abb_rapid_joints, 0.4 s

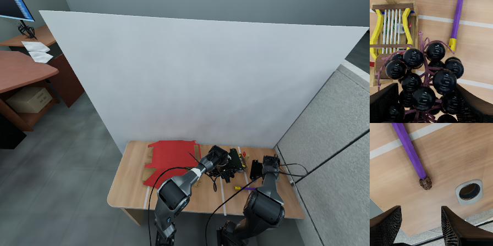R joints -30 91 -63 -20 59 -89, 245 -368 122, 1 -32 -95, 93 -33 12, 47. L joints -44 96 -80 -9 59 39, 271 -130 169, 16 -34 -93, -97 -22 -8, 64. Camera -120 79 924, 69 3 -72, 8 -100 3
T_ROB_R: MoveAbsJ [-30.1,90.6,-63.2,-20.1,58.8,-89.2], vmax, fine, tool0;
T_ROB_R: g_MoveTo 47.2;
T_ROB_L: MoveAbsJ [-44.5,95.5,-79.6,-9.3,59.2,39.5], vmax, fine, tool0;
T_ROB_L: g_MoveTo 63.5;

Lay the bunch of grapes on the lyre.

T_ROB_R: MoveAbsJ [-33.2,94.2,-62.8,-21.1,53.8,-101.4], vmax, fine, tool0;
T_ROB_R: g_MoveTo 47.3;
T_ROB_L: MoveAbsJ [-50.0,107.0,-89.9,-7.7,59.2,35.3], vmax, fine, tool0;
T_ROB_L: g_MoveTo 39.5;
